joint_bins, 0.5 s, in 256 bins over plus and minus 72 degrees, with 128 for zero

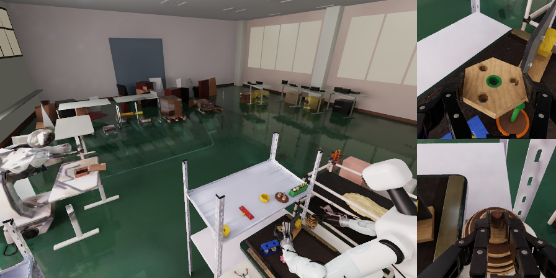R joints 28 -70 -15 65 3 4 -66, 558 -287 111, 87 4 -50, 5 -100 0, 15. L joints -61 45 71 -57 6 29 31, 546 128 196, 66 -62 -43, -68 -73 0, 68. Camera -117 1122 1421, 79 -45 -42, -49 -87 0

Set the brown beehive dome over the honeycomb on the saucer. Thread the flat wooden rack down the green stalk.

128 128 128 128 128 128 128 0 138 130 122 106 128 107 135 69
